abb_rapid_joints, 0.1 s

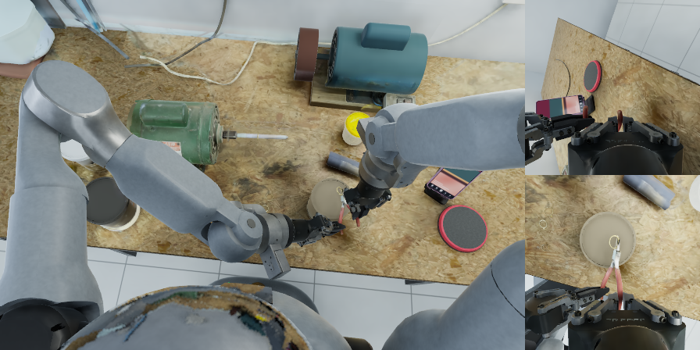R joints -101 -83 37 122 163 -38 1, 280 -213 170, -21 -2 -98, 27 -96 -4, 8. L joints 161 70 -83 -127 -10 38 -8, 259 -190 131, 23 -78 -58, -35 49 -80, 9. Camera 78 -23 941, 34 3 -94, 10 -99 0
T_ROB_R: MoveAbsJ [-101.2,-82.7,37.4,122.0,162.5,-38.2,1.1], vmax, fine, tool0;
T_ROB_R: g_MoveTo 8.2;
T_ROB_L: MoveAbsJ [161.4,69.8,-82.8,-126.6,-10.5,37.7,-8.3], vmax, fine, tool0;
T_ROB_L: g_MoveTo 9.0;

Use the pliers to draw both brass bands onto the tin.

T_ROB_R: MoveAbsJ [-101.6,-82.1,37.6,122.9,162.7,-37.4,1.9], vmax, fine, tool0;
T_ROB_R: g_MoveTo 0.0;
T_ROB_L: MoveAbsJ [162.1,70.5,-82.9,-126.5,-10.1,38.4,-9.2], vmax, fine, tool0;
T_ROB_L: g_MoveTo 0.0;
